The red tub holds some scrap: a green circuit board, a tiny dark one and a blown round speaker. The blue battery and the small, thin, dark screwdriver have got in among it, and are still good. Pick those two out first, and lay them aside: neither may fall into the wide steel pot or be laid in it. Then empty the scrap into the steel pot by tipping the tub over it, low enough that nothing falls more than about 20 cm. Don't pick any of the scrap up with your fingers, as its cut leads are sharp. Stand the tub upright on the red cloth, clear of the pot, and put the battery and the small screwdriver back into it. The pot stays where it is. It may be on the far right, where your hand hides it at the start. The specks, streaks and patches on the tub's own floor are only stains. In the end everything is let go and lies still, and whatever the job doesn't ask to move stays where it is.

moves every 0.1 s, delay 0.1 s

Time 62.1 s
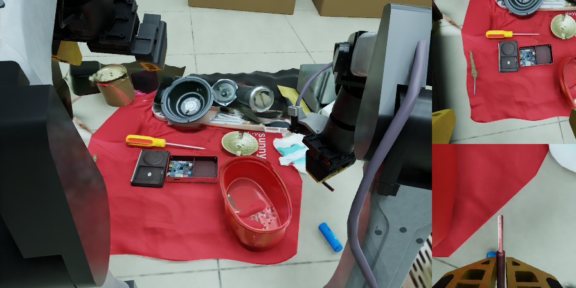C540 R548616362492600503585505552005 L464557357502587549600502493094

R447479481504518495496
R446491476501520495496
R453496480500520495496
R459495483501520496496
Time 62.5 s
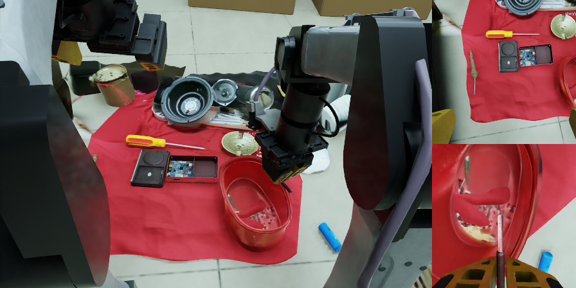C540 R527612354495600503590503544005 L464557357502587549600502493094

R478491492503517496496
R493488500505513497496
R503487505506509497496
R505488505506505497496
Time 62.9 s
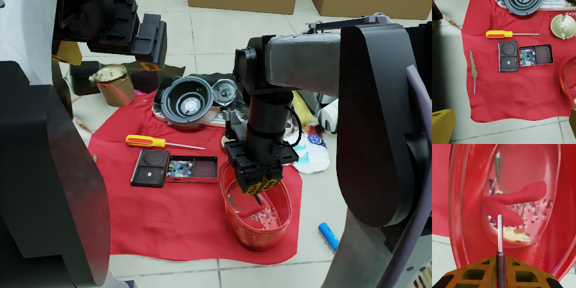C540 R518613350497600501594503533005 L464557357502587549600502493094

R505488505505503498496
R505488506506502498496
R503489506505502498496
R502492505503501499496
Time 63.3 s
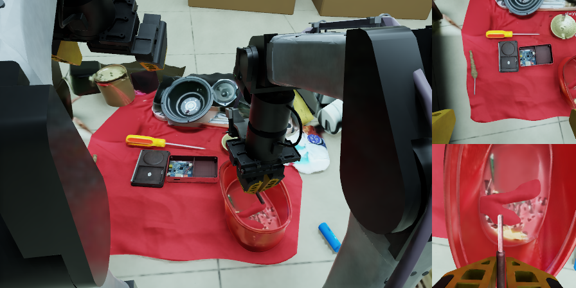C540 R519612350499600503595500530005 L464557357502587549600502493094

R501495504
R500496505
R498496505
R499497503
